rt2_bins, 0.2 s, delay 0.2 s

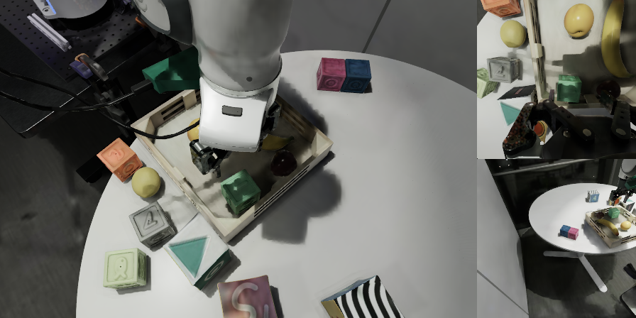R 608 -94 120, 0 -4 -100, 20 98 -4, 79. Camera 764 -264 571, -30 34 -89, 75 66 0

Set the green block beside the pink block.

0 128 128 125 128 127 127 26
